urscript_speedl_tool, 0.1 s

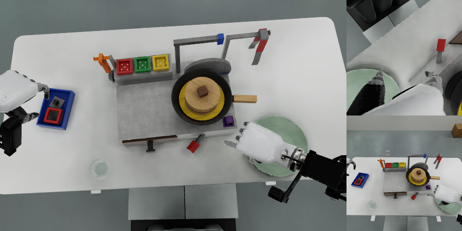R 147 785 143, -28 96 5, -80 -26 54, 76, tips 0 104 197, 5 194 206, -15 120 160, -37 126 155, -58 132 150. L -347 649 232, 16 99 2, 44 -9 89, 37, tips 5 100 200, 7 171 213, 18 115 159, 40 119 155, 62 123 151. Camera 861, -4 95 30, 100 4 0

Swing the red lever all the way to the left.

halt
